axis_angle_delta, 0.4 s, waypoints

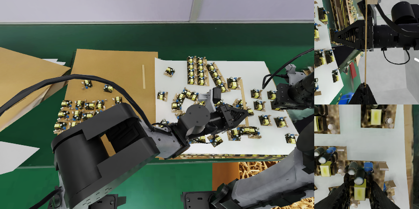R 296 -461 50, 11 -8 -99, -26 -96 5, 23. L 240 -288 111, 25 -97 4, -16 0 99, 2. Camera 45 -18 523, 49 -2 -87, -3 -100 1

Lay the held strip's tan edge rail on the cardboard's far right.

right position: 0.7 -1.7 -0.4; rotation: -0.98 -0.10 0.20 2.6; gripper: 0.0
left position: 0.0 0.0 0.0; gripper: 0.0
